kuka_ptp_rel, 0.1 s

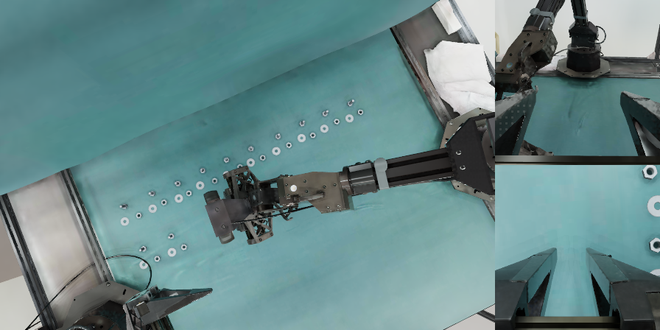R joints -15 36 -7 9 29 -17, 128 119 50, 5 55 -83, 100 -8 1, 21. L joints 1 -57 69 -2 -15 1, 8 183 307, 3 -100 3, -100 -3 0, 62. Camera 136 75 760, 10 -5 -99, -42 -91 0

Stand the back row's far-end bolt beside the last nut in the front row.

R: PTP_REL {A1 -2.01, A2 -3.35, A3 5.42, A4 3.77, A5 -0.74, A6 -5.80}
R: GRIP(21.1)
